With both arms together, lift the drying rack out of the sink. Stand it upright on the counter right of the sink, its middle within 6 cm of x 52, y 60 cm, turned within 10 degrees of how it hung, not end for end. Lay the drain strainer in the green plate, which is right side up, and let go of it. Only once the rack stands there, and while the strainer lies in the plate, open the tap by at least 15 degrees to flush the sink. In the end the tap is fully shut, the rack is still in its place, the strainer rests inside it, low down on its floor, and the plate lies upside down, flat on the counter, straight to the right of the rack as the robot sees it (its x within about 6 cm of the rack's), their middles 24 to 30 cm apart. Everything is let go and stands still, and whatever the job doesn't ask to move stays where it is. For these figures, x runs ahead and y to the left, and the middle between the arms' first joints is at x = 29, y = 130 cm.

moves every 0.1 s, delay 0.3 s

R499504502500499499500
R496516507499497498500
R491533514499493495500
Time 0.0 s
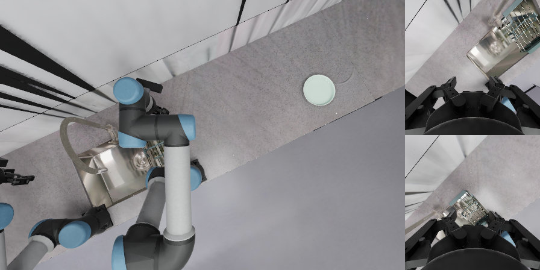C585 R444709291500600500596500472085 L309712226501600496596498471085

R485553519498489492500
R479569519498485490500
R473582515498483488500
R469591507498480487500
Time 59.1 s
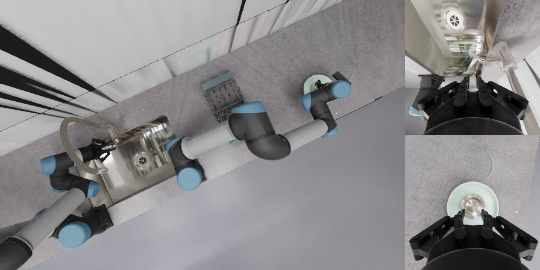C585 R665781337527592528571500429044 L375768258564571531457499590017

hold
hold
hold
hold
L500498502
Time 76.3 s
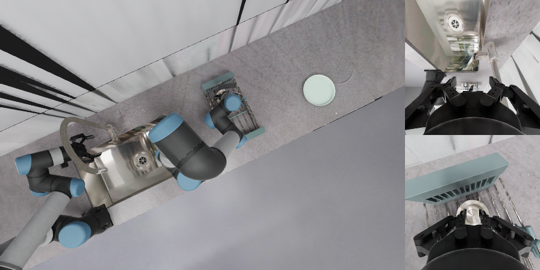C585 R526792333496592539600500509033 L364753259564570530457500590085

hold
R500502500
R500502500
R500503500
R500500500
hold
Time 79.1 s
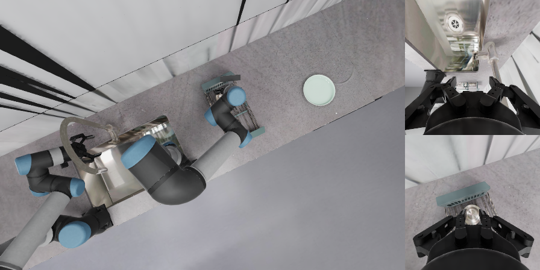C585 R534765336500592539599496510035 L364753259564570530457500590085

R659514518492498475500
R606512508494499484500
R607517501492500484500
R615522493491500483500
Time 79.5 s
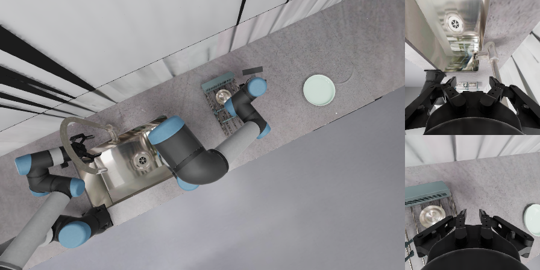C585 R582768343525591533594470514035 L364753259564570530457500590085

R602520494492500484500
R588522487492501487500
R583523483491501488500
R596527478490502486500
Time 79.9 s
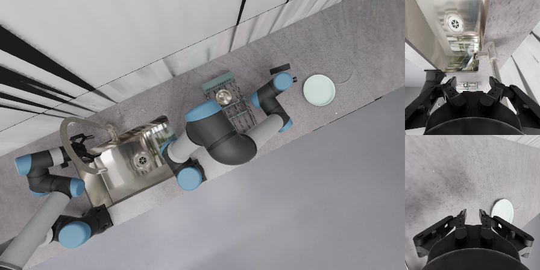C585 R617774342541588525587454518035 L364753259564570530457500590085

R559519482493501491500
R526511491497501496500
R507505497
R501503499
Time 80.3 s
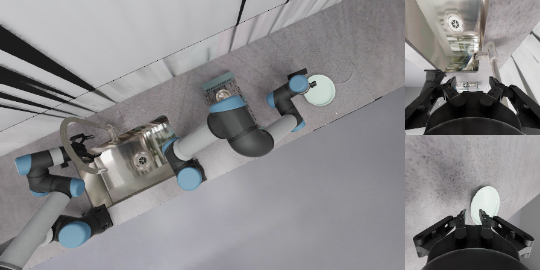C585 R643780336553583516580444521035 L364753259564570530457500590085

R501503499
R501503499
R501502499
hold
hold
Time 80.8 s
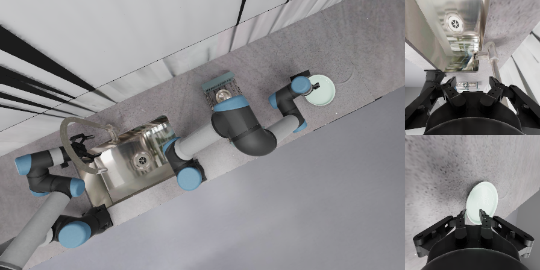C585 R645781336554583515580444522035 L364753259564570530457500590085

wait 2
R504512501
R512533503
R515542504
R510528503
R502508501
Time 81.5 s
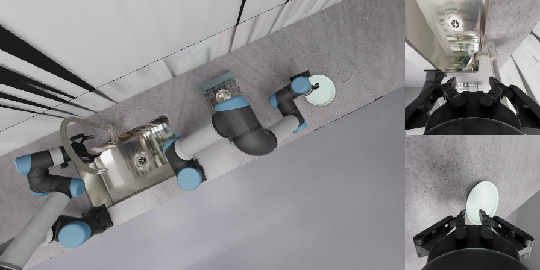C585 R646786336554583515580444522035 L364753259564570530457500590085

hold
hold
hold
hold
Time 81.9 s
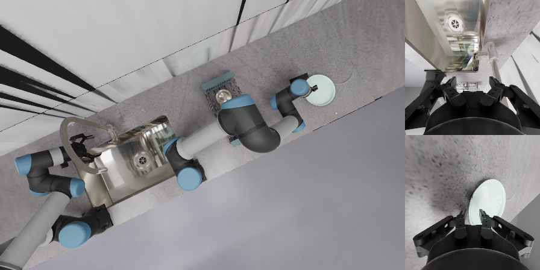C585 R649793336554583515580444522035 L364753259564570530457500590085

R500500501
R501500501
R502501501
R502502501
R501503501
R502502501
R502502501
R502503501
R502504501
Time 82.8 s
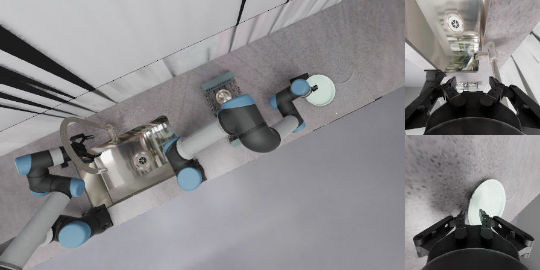C585 R649793337554583515580444522035 L364753259564570530457500590085

R502504501
R503503501
R502503500
R502503500
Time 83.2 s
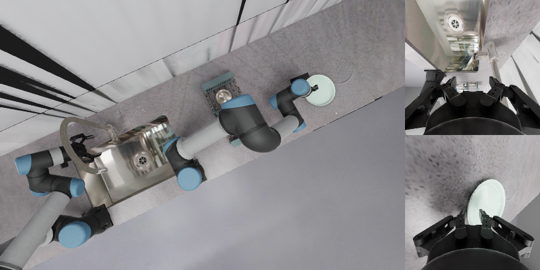C585 R650793337554583515580444522035 L364753259564570530457500590085

R501503500
R500503501
R500502500
R500502500
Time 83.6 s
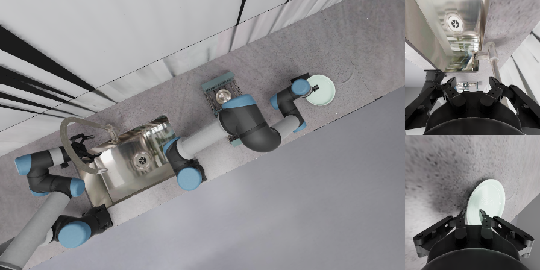C585 R651794337554583515580444522035 L364753259564570530457500590085

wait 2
R500501500500500500466
R500500500500500500466
R500499501500500500468
R500499500500500500484
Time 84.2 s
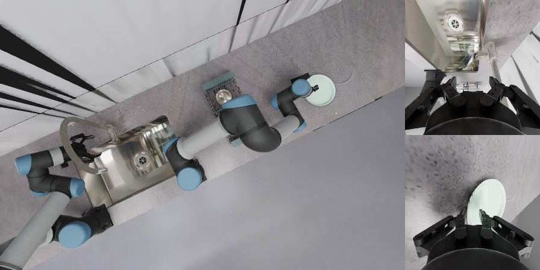C585 R651794337554583515580444522024 L364753259564570530457500590085

R500498500500500500494
R500498500500500500493
R500497500500500500494
R500495501
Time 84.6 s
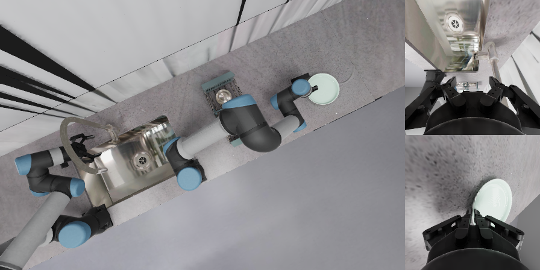C585 R651794337554583515580444522007 L364753259564570530457500590085

R496490501501501504494
R493484501503502508494
R488471501505504514494
R487461500506505517494
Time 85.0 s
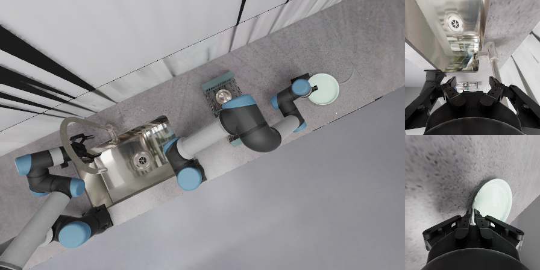C585 R650794337553584514581445522007 L364753259564570530457500590085

R486455500506506519494
R486457500506506518494
R485462500506506518494
R485465499506506518494
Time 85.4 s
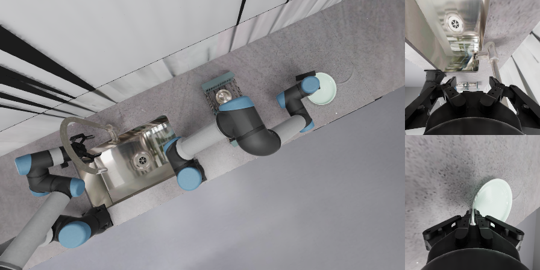C585 R645783337532593518593465513007 L364753259564570530457500590085

R485468499506506519494
R485468500507506519494
R485470500507506519494
R485470500506506518494
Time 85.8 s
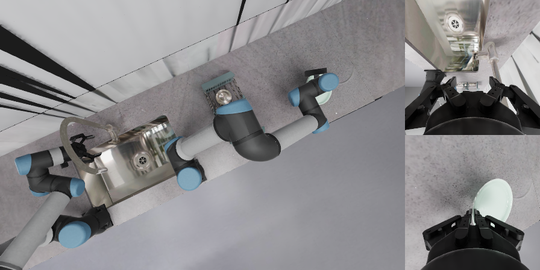C585 R639772337510597523599488504007 L364753259564570530457500590085

R485472499506505518494
R485473500506505518494
R485475499507506519494
R485478500506506519494
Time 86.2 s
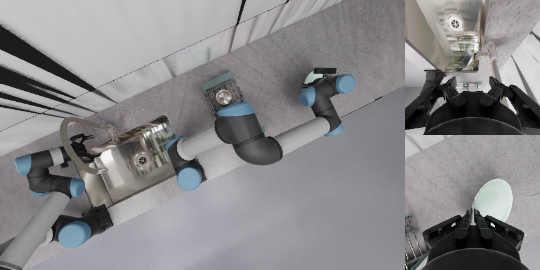C585 R633764337489595531599512497007 L364753259564570530457500590085

R485480499506506519494
R485481500506506519494
R485482500506506520494
R485484500506506520494
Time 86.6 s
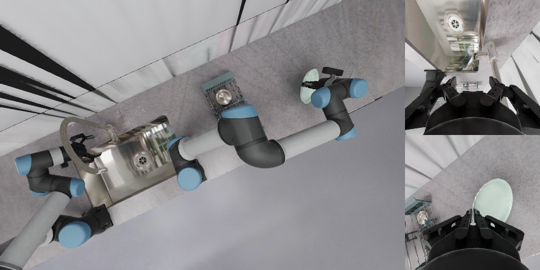C585 R627757338472588538594533493007 L364753259564570530457500590085

R485486500506505519494
R485488499506506519494
R490493499504504513494
R496496499502502508494
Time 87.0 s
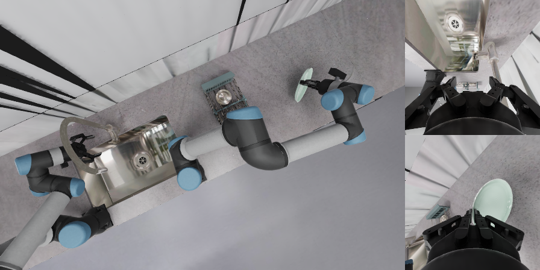C585 R621750338455575547582556490007 L364753259564570530457500590085

R499499500501501503494
R499499500501501503494
R498499500501501503494
R498498499501501503494
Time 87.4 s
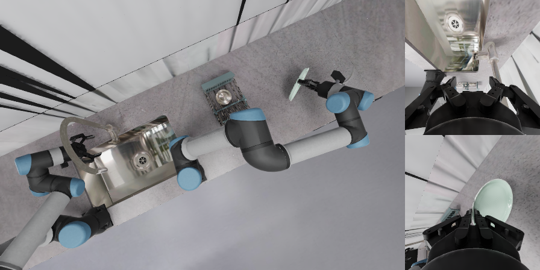C585 R619748338447567552574567489007 L364753259564570530457500590085

R498498499501501504494
R499499499501501503494
hold
hold
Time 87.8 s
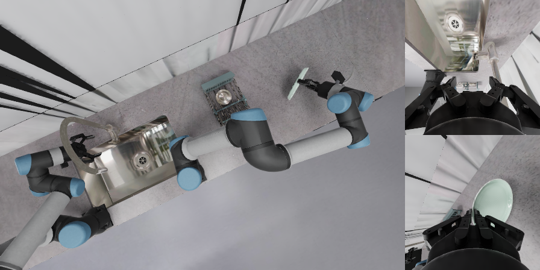C585 R618748338445564554571570489007 L364753259564570530457500590085

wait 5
R495499500501501505494
R491498500502503509494
R487498501504504515494
R485499501506505518494
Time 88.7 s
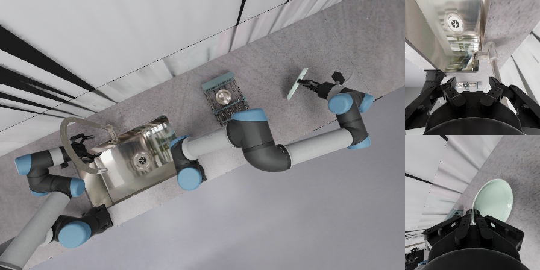C585 R617747338443561555568573490007 L364753259564570530457500590085

R489499501505504514494
R489502501504504513494
R489504501504504514494
R489504501504503514494
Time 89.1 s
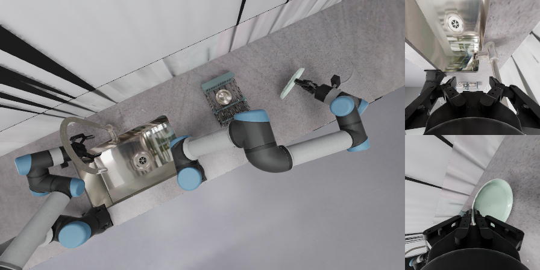C585 R612747338436547561553584491006 L364753259564570530457500590085

R490506501504504513494
R489508501503504513494
R488509500504504514494
R489509500504503513494
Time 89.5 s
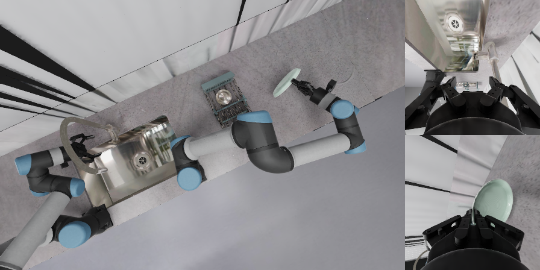C585 R609748339433534566540592493007 L364753259564570530457500590085

R489511500504503513494
R489512501504504514494
R493509501502503509494
R493509501502502509494
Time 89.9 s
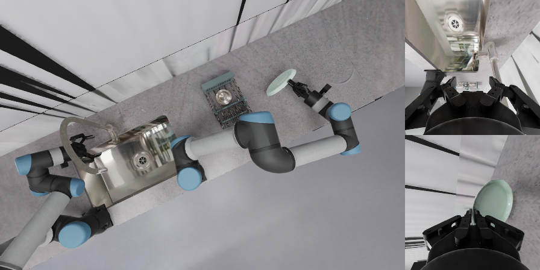C585 R604751339431517571521598497007 L364753259564570530457500590085

R492511500502502509494
R490513500504503512494
R492511500503503510494
R493510501503503509494
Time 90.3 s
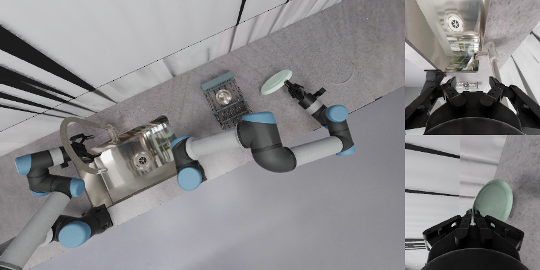C585 R602754339432507573510599499007 L364753259564570530457500590085

R493510501502502508494
R499510496499502503514
R505510492495500498506
R507507491494500495506
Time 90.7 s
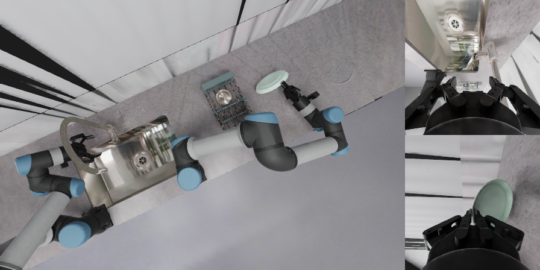C585 R599758339435497576499600503007 L364753259564570530457500590085

R506506492493500495505
R506506491493500494509
R508507490491500493508
R507506491493499493500
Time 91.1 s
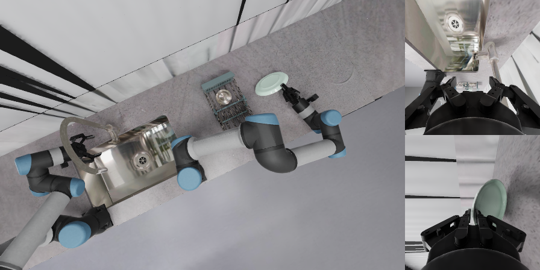C585 R601762336436505576503600496018 L364753259564570530457500590085

R506507492493500493511
R505508492493499493510
R506510492491500492509
R505509493492500493500
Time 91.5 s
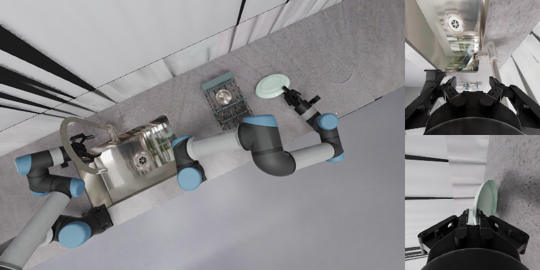C585 R603765333436516575510599488023 L364753259564570530457500590085

R504510494492500493510
R504511495492500493510
R504513495491500493509
R503512496492500493500
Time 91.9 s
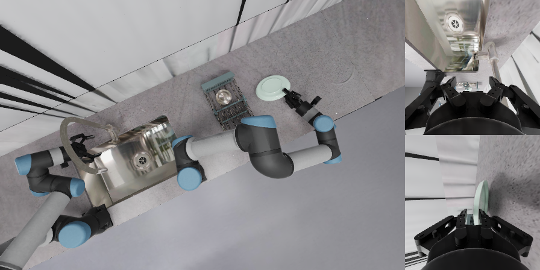C585 R606771331438530573519595477037 L364753259564570530457500590085

R502512496493499494500
R502512497493499493500
R502513497493499494500
R501514498493500494500
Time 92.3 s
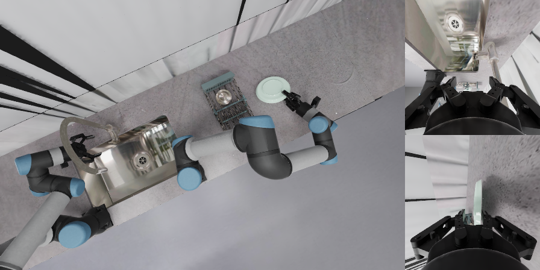C585 R607775329441541570526591468042 L364753259564570530457500590085

R501511498495500495500
R500511499495500495500
R500511499494499494500
R500514499493499494500
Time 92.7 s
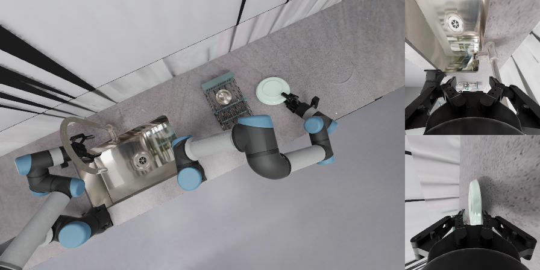C585 R608782327445551566532586461042 L364753259564570530457500590085

R501514499493499494500
R500509500496499496500
R499509500495500496500
R499511500495500495500
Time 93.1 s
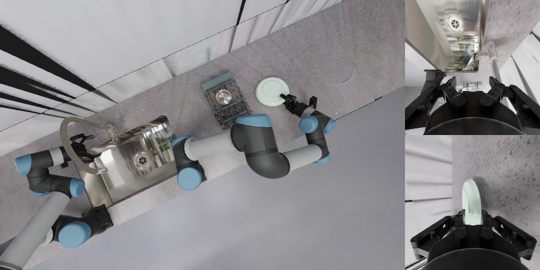C585 R609787326448560561538580454042 L364753259564570530457500590085

R499510501495500496500
R499506501497499497500
R499504502498499498500
R502503498
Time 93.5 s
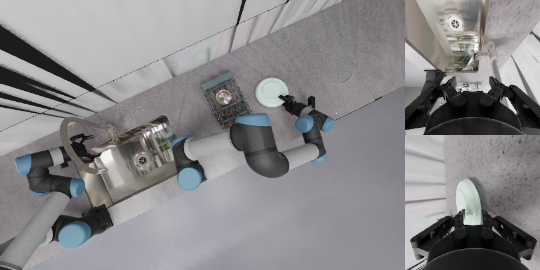C585 R609791326451565558542576450042 L364753259564570530457500590085

R504501496
R507500491
R509501490
R508501491
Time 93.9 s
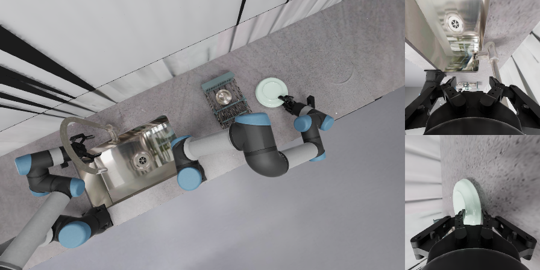C585 R610792325452567557543575449042 L364753259564570530457500590085

R508495491
R509489489
R512471487
R513455487
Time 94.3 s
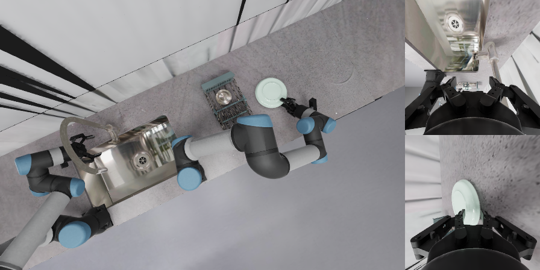C585 R613792322452567557543575449042 L364753259564570530457500590085

R511450490499500499526
R509456492499500499526
R506470495500500499540
R505478496500500499529
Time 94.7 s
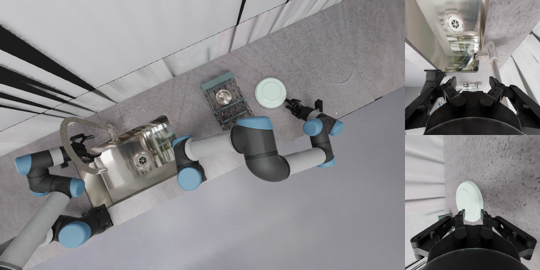C585 R616780317451566557543575449044 L364753259564570530457500590085

R502489498500500499516
R502493500
R501496500
R501496500
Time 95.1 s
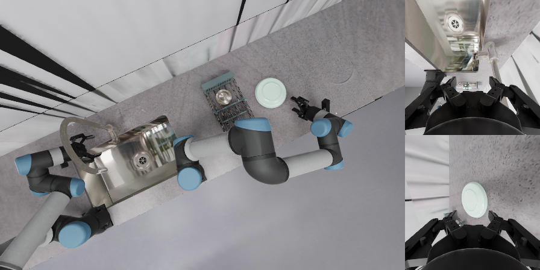C585 R618772316451567556543575449085 L364753259564570530457500590085

R501496500
R501496500
R501497500
hold
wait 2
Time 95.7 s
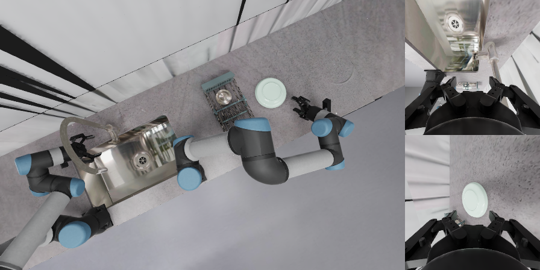C585 R618771316452567556543574449085 L364753259564570530457500590085

hold
hold
hold
hold
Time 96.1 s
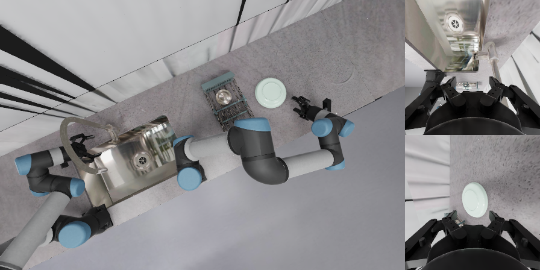C585 R618771316452567556543574449085 L364753259564570530457500590085

hold
hold
hold
hold
